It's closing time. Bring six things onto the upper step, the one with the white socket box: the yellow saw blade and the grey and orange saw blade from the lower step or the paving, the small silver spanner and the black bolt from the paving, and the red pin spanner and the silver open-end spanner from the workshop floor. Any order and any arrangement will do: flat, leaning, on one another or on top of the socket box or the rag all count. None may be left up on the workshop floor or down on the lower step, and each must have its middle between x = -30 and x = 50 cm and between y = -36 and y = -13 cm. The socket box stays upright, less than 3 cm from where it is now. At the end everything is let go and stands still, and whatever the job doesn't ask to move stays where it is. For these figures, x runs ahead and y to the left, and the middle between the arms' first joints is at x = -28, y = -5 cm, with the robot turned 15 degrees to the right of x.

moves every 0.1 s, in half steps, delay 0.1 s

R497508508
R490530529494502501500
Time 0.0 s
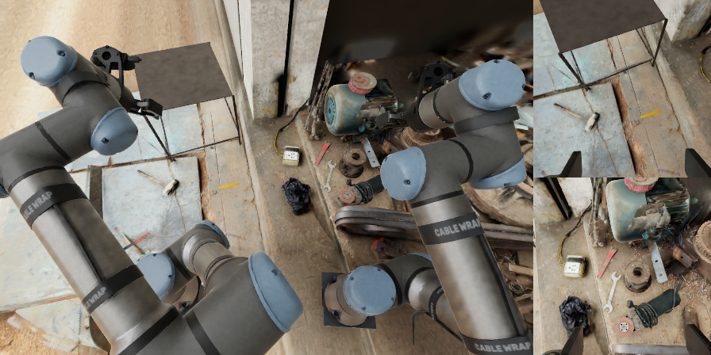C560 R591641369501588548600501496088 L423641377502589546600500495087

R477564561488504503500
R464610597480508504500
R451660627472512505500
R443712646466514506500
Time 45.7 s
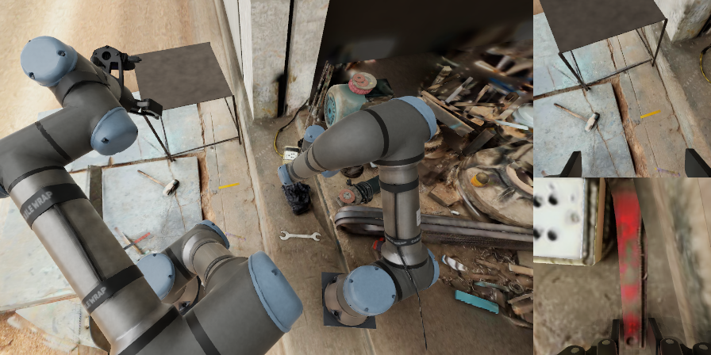C560 R550779411500600500600500496022 L423641377502589546600500495087

R502500498500500500479
R502500498500500500479
R502500498500500500479
hold
hold
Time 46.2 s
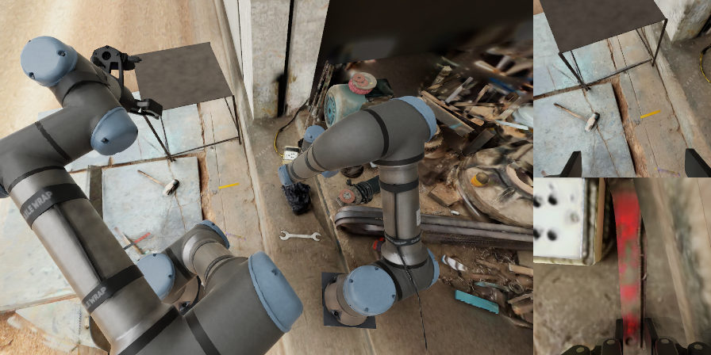C560 R550779410500600500600500495022 L423641377502589546600500495087

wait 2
R501494496
R501488492
R501482488500498500490
R499478488
R496476486500496500490
R496474486
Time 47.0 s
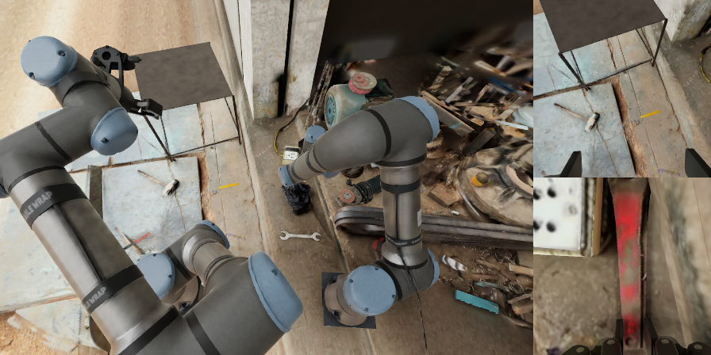C560 R551777409500600500600500496022 L423641377502589546600500495087

R497480490
R497484494
R498490498
R498494500
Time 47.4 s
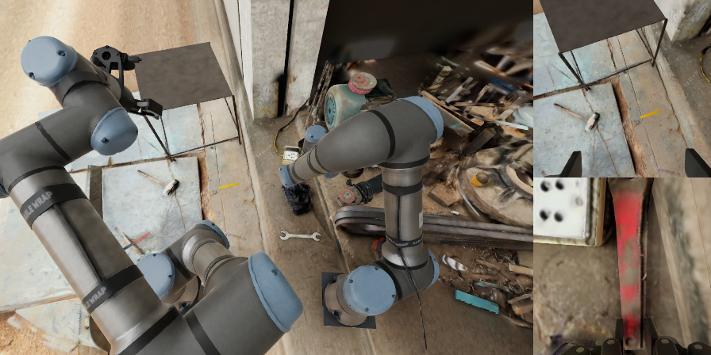C560 R551775407500600499600500497022 L423641377502589546600500495087

R498496502
R498496502
R498496502
hold
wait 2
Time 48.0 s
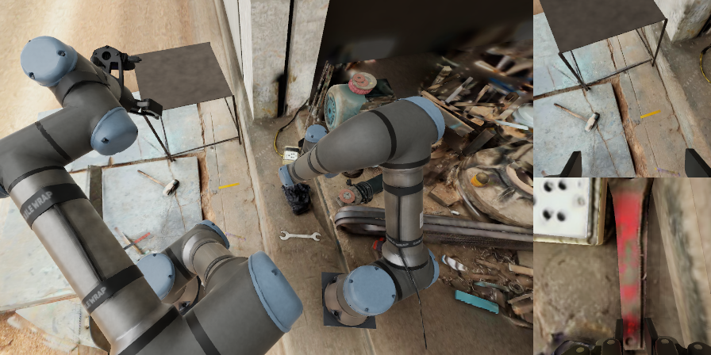C560 R550774407500600500600500497022 L423641377502589546600500495087

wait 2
R500490500
R500480500
R500470498
R500462498
R500458496
R501456496
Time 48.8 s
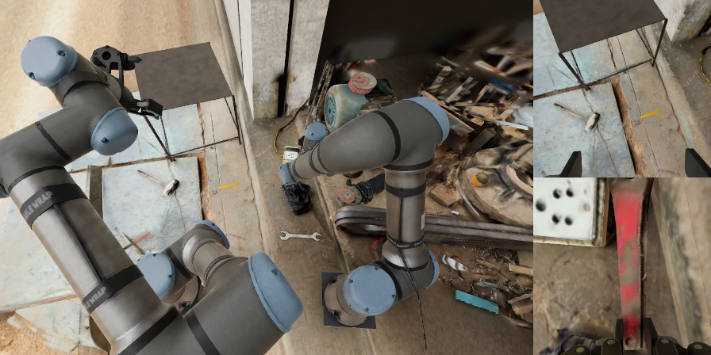C560 R550770408500600500600500497022 L423641377502589546600500495087

R501456496
R501456494
R501458496
R501458496
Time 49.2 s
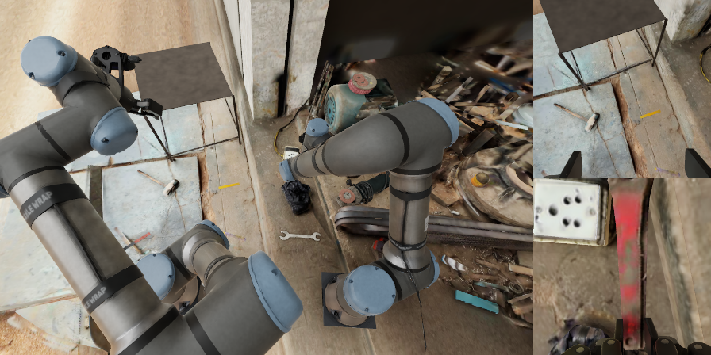C560 R550765407500600500600500497022 L423641377502589546600500495087

R501470496
R501480496
R502488498
R502494498
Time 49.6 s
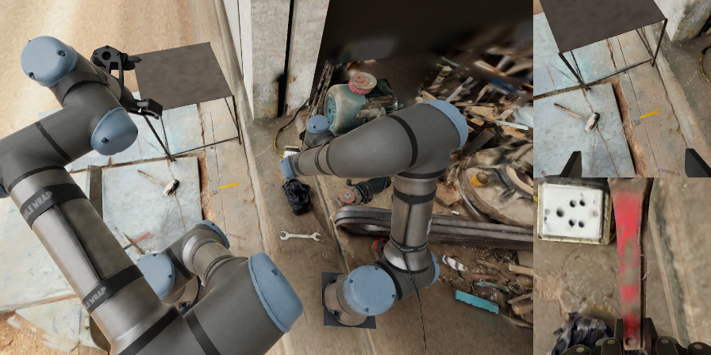C560 R550761407500600500600500497022 L423641377502589546600500495087

hold
hold
hold
hold
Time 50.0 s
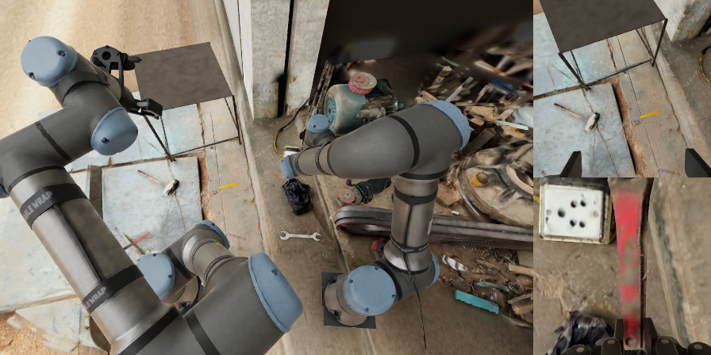C560 R550760407500600500600500497022 L423641377502589546600500495087

hold
R452504522500482500490
R343508566500442500490
R228514596500404500490
R250514583500412500490
R306512558500432500490
R328512539500442500490
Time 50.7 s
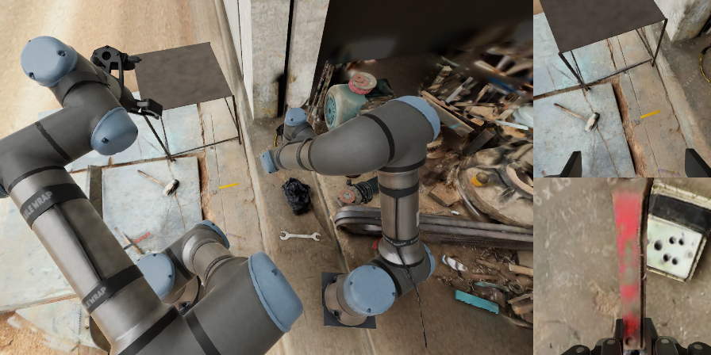C560 R524762417500600500595500530022 L423641377502589546600500495087

R384510524500462500490
R419508516500474500490
R453506508500484500490
R476504505500492500490
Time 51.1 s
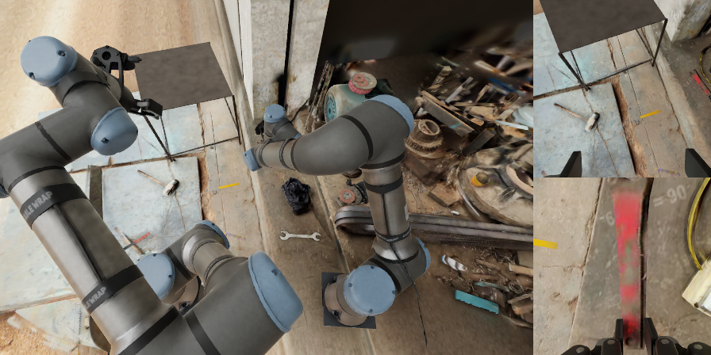C560 R511762420500600500590500544022 L423641377502589546600500495087

R488504501
R494502501
hold
hold
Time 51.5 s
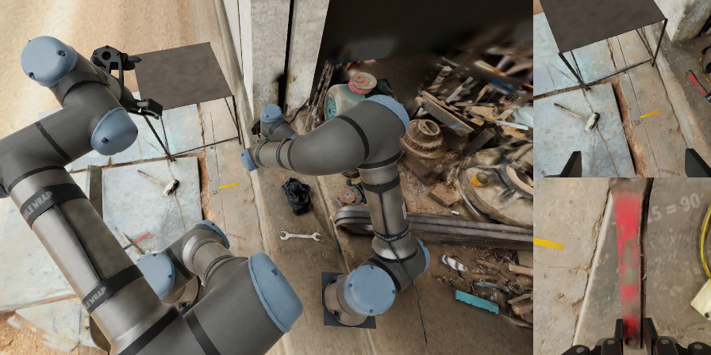C560 R509763420500600500589500546022 L423641377502589546600500495087

hold
hold
hold
hold
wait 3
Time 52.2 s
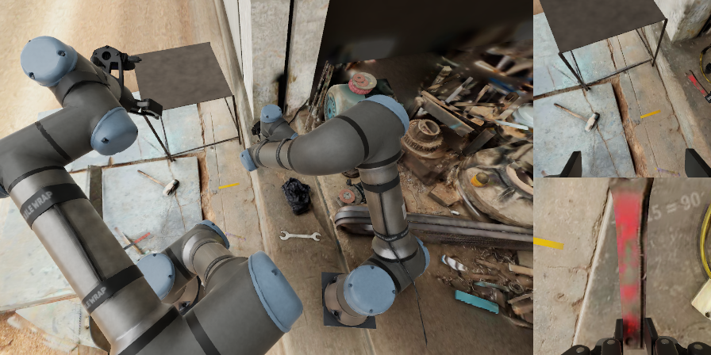C560 R510763420500600500589500545022 L423641377502589546600500495087

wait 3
R498508502
R498520500
R498530500
R498540498
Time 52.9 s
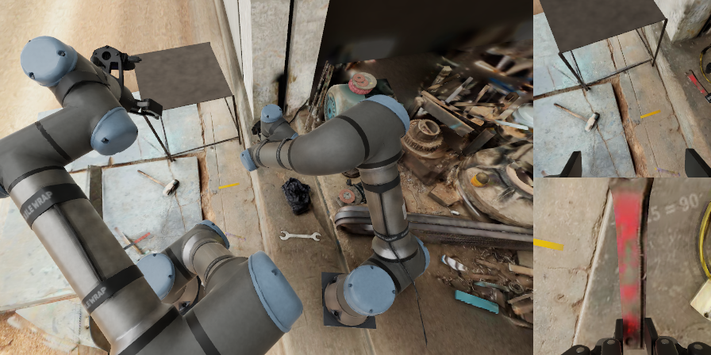C560 R509763420500600500589500545022 L423641377502589546600500495087

R500546498
R500548496
R500548496
R500550496
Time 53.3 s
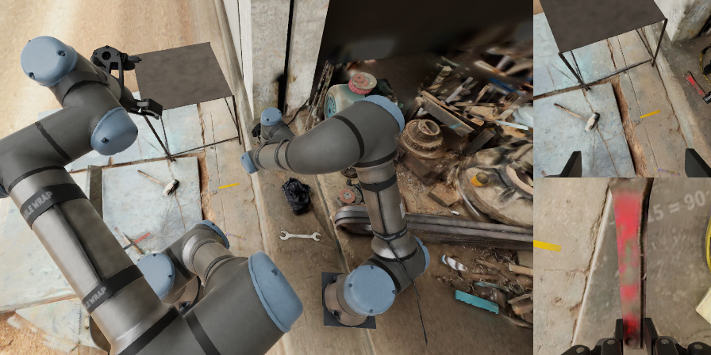C560 R509768420500600500589500545022 L423641377502589546600500495087

R500548496
R498548496
R498542496
R498538496
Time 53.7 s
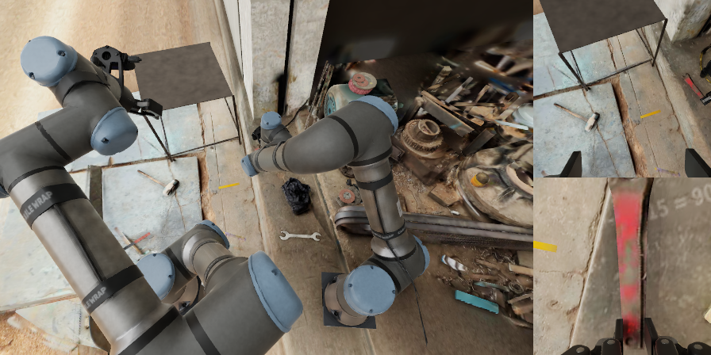C560 R509773420500600500589500545022 L423641377502589546600500495087

R498534498
R498530498
R498524498500500498523
R500518498500500498523
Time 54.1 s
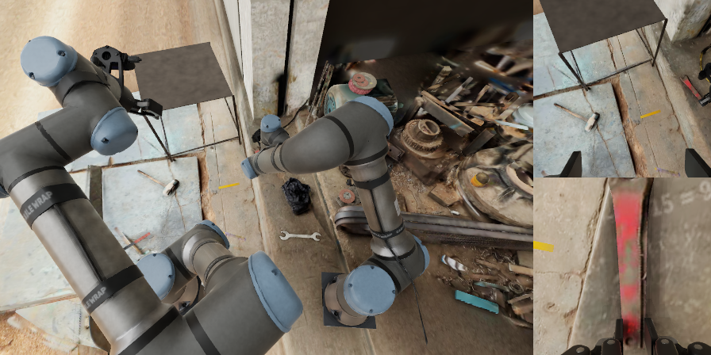C560 R509776420500600500589500545022 L423641377502589546600500495087

R500512498500500498523
R500508498500500500523
R498506498500500500515
R498506498
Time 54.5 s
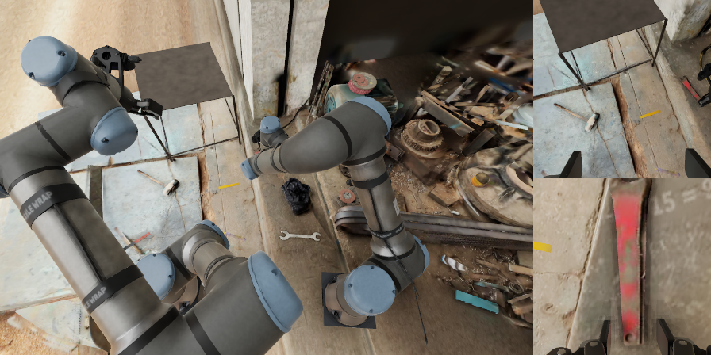C560 R509777420500600500589500545045 L423641377502589546600500495087

R500504498
hold
hold
hold
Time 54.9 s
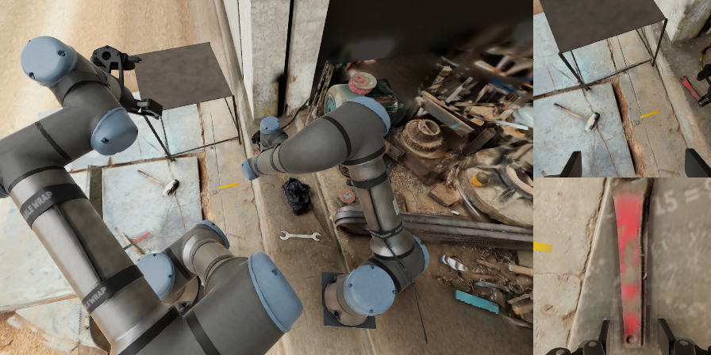C560 R509778420500600500589500545045 L423641377502589546600500495087

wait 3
R500490500
R500480500
R508472499
R512466499
R518472498
R522478497
R522484497
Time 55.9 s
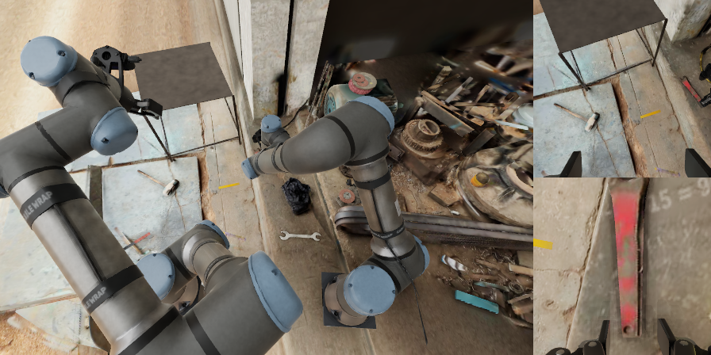C560 R511775419500600500589500545045 L423641377502589546600500495087

R520486498
R514490498
R512490501
R512492501
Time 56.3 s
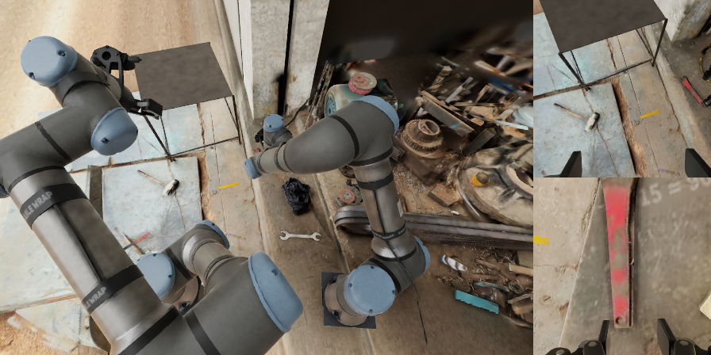C560 R513774419500600500589500545045 L423641377502589546600500495087

R512492501
R512492501
R510492501
R510492501
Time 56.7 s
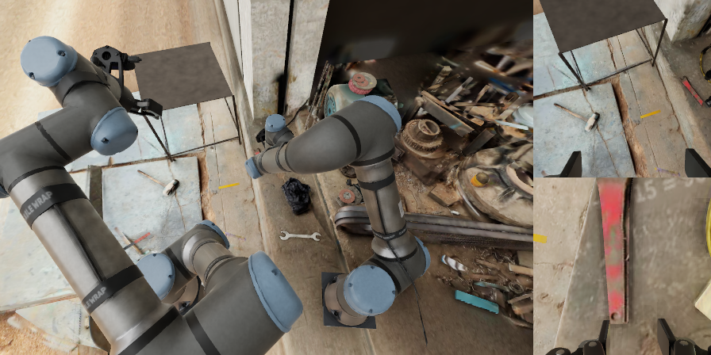C560 R514773418500600500589500545045 L423641377502589546600500495087

R508492501
R508494501
R506494501
R506494501
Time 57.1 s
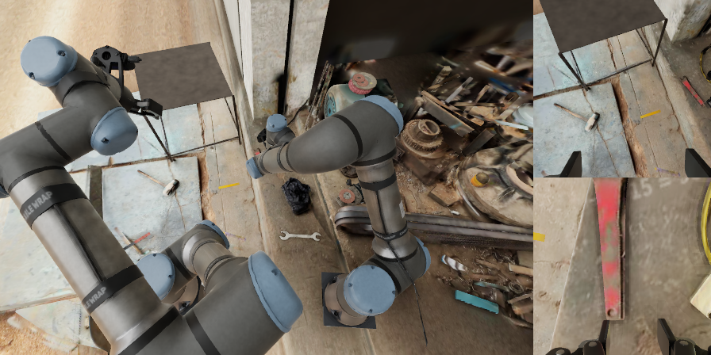C560 R515773418500600500589500545045 L423641377502589546600500495087

R506494501
R508494501
R508494501
R508492501
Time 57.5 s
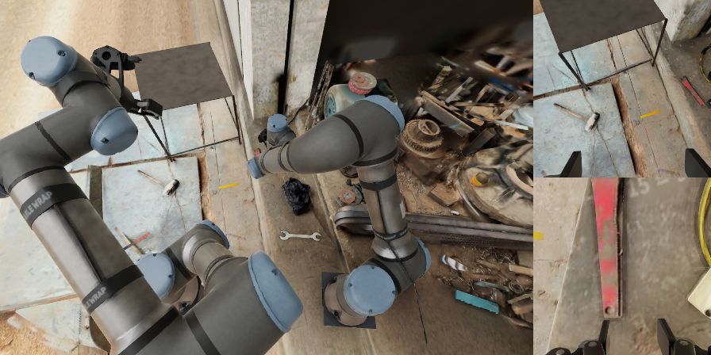C560 R516773418500600500589500545045 L423641377502589546600500495087

R508492501
R508492501
R506494501
R504494501
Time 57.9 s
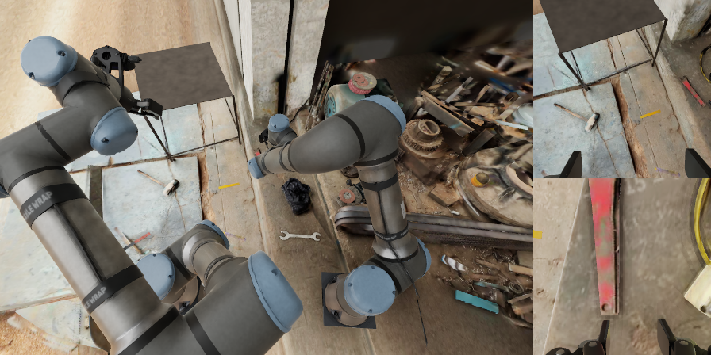C560 R517772418500600500589500545045 L423641377502589546600500495087

R502494502
R502494504
R500496504
R500498502
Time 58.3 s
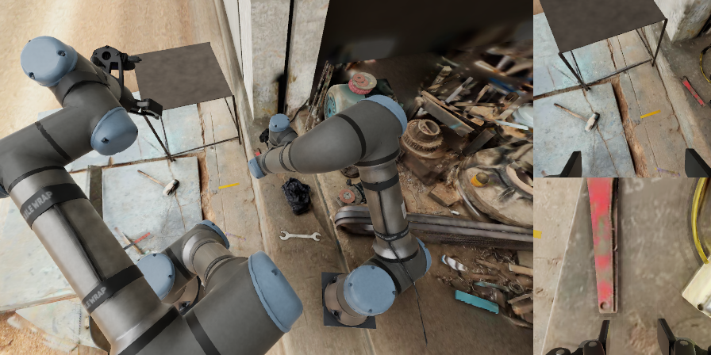C560 R518772418500600500589500545045 L423641377502589546600500495087

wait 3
R516484502500502500500
R561444507500510500500
R626388507500524500500
R697330496498536500500
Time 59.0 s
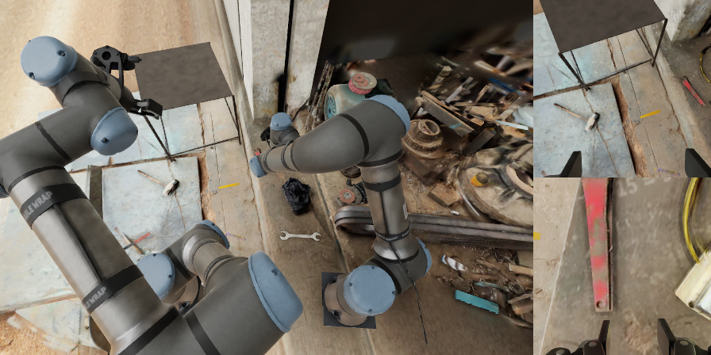C560 R522768419500600501590500543045 L423641377502589546600500495087

R674352493498532500500
R714324472498540500500
R662370472498530500500
R693348448500536498500
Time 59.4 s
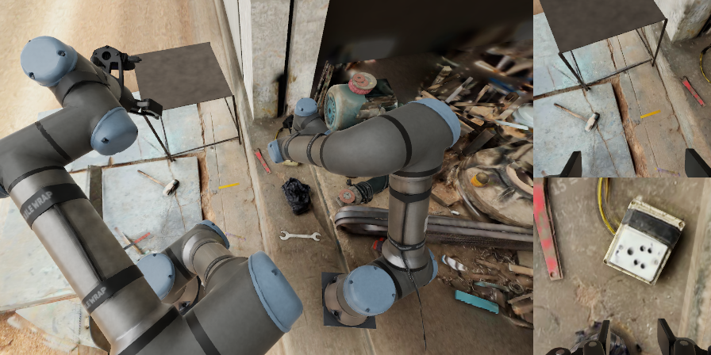C560 R545748418500600500596500529045 L423641377502589546600500495087

R709342426500540498500
R669374433500532498500
R664380423500532500500
R627408432500526500500
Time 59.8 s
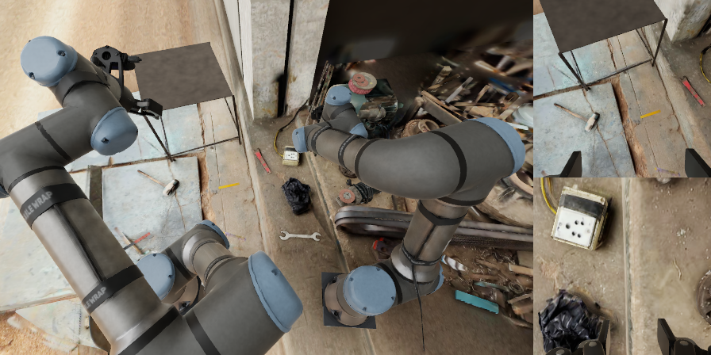C560 R567731411500600500599500515045 L423641377502589546600500495087

R590438449500518500500
R556462465498512500500
R530480480498506500500
R515492488
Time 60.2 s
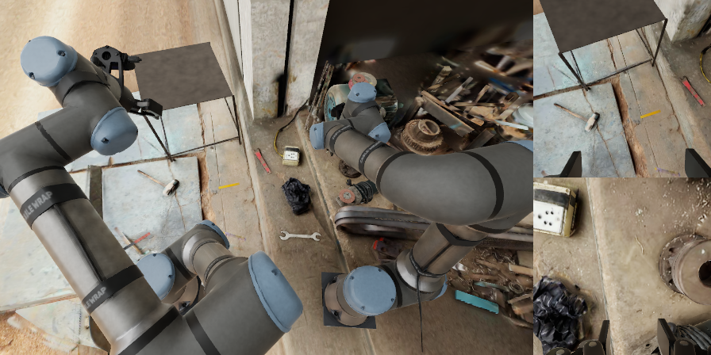C560 R577723405500600500600500508045 L423641377502589546600500495087

R505498493
R501500496
hold
hold
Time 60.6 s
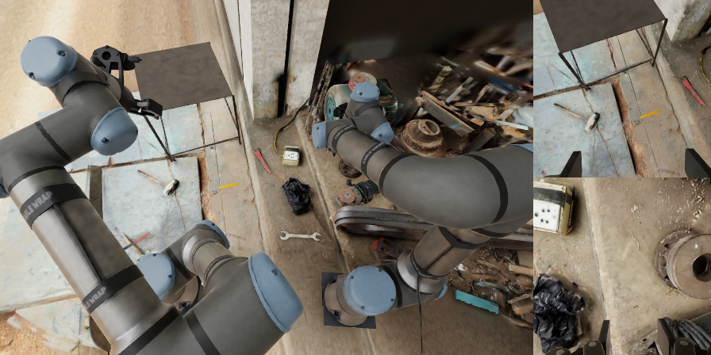C560 R578723404500600500600500507045 L423641377502589546600500495087

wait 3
L499504504
L492512517498504500500
L483528538496510502500
L472550564493518505500
L463576591489526505500
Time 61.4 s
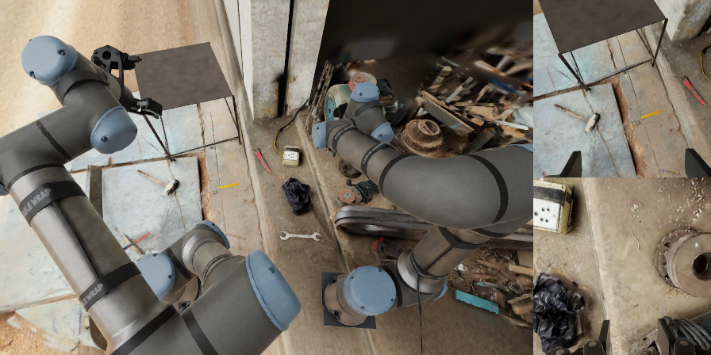C560 R578723404500600500600500507045 L422643380503589545600500493087

L458606616487532508500
L461638640483540510500
L469672657481546512500
L484708669479552513500
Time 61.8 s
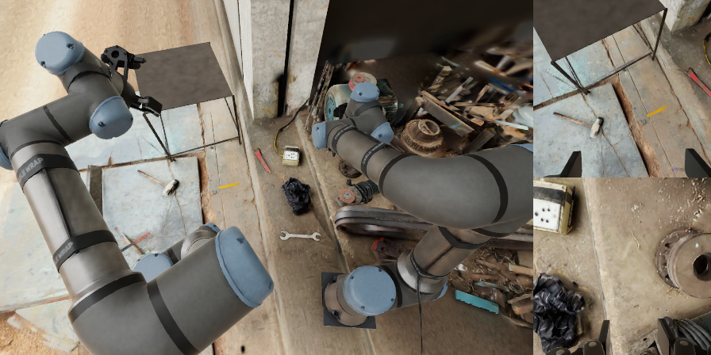C560 R578723404500600500600500507045 L416656394506592539598503479087

L494670632483540510500
L510698634483544510500
L528728632481548512500
L529688601485538510500
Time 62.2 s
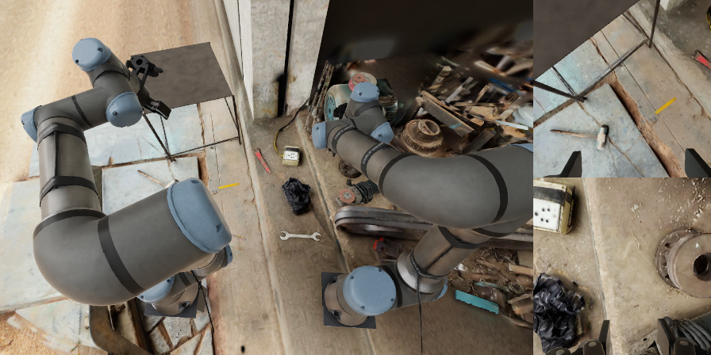C560 R578723404500600500600500507045 L416679412508595531592505460087

L547724603483544512500
L566758597481550512500
L559712573485540510500
L577748565483546512500
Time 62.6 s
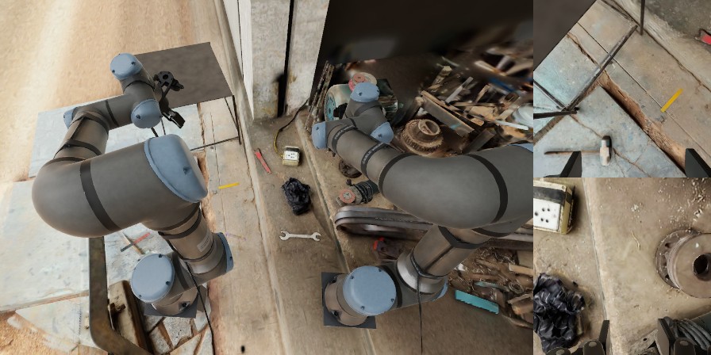C560 R578723404500600500600500507045 L421706425508597522582506443087

L595774549483550512500
L579722533487540510500
L595750517485546512500
L604764497485548512500
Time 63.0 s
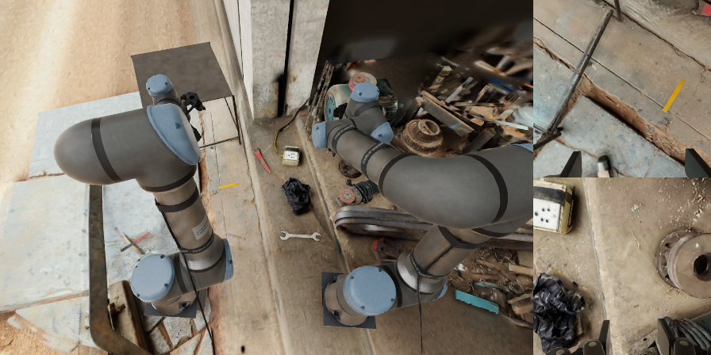C560 R578723404500600500600500507045 L431735431507599515570506429087

L586712492487538510500
L594728474487542510500
L598730458485542510500
L576682462489534507500
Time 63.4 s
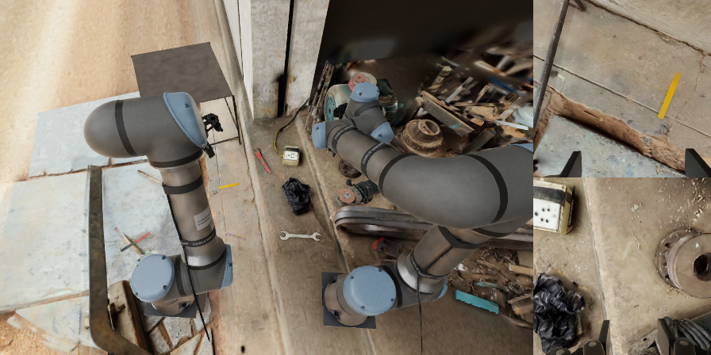C560 R578723404500600500600500507045 L442762430505600508556504417087

L579686450489534509500
L575678440489532509500
L573670435491532509500
L563650438491528507500
